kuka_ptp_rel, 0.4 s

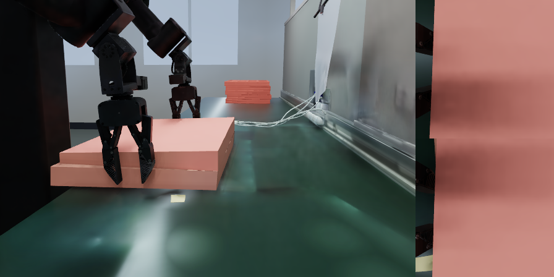R joints 14 -41 62 -115 46 59 40, 91 -172 28, 7 3 -100, 100 1 7, 46. L joints 41 51 -12 -106 -40 17 -40, 121 377 31, 7 -3 -100, -100 2 -7, 46. Camera 314 -853 239, -10 98 -18, 100 10 0

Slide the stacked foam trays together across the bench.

R: PTP_REL {A1 4.86, A2 -7.13, A3 -4.06, A4 -1.82, A5 -4.79, A6 -5.40, A7 -5.23}
R: GRIP(46.6)
L: PTP_REL {A1 2.65, A2 -4.13, A3 -3.81, A4 -5.10, A5 -5.56, A6 6.86, A7 0.04}
L: GRIP(46.7)
